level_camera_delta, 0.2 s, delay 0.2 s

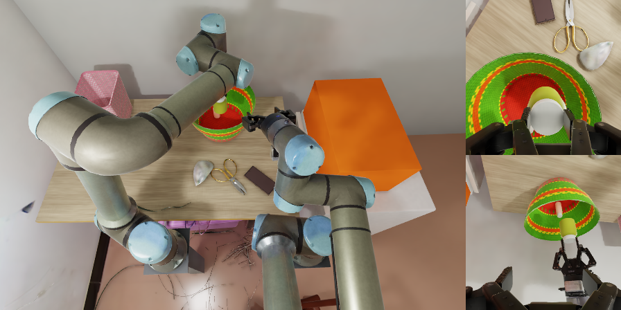R 82 612 486, -21 54 82, -97 -5 -22, 88. L -67 758 692, -1 100 0, -82 -1 -57, 45. Camera 1082, -1 88 48, 100 1 0

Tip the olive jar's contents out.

R372535484535490509500 L441433408501483500460
